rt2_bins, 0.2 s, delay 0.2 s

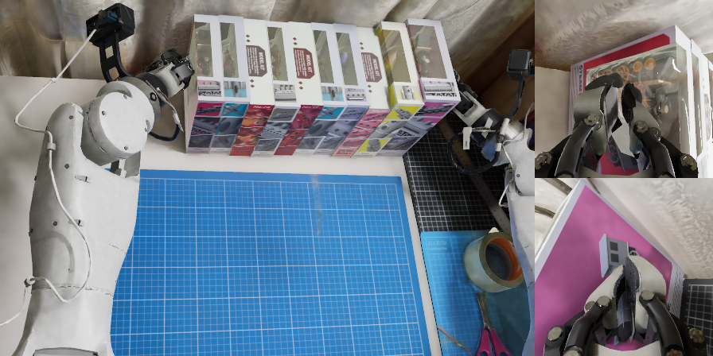R 639 -310 142, 86 48 -16, 26 -69 -67, 0. L 645 120 133, 75 -49 -44, -2 -69 73, 0. Camera 155 198 849, 37 -24 -90, -9 -97 22

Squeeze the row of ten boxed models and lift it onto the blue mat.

0 125 136 135 128 127 128 255 125 136 135 128 127 128 255
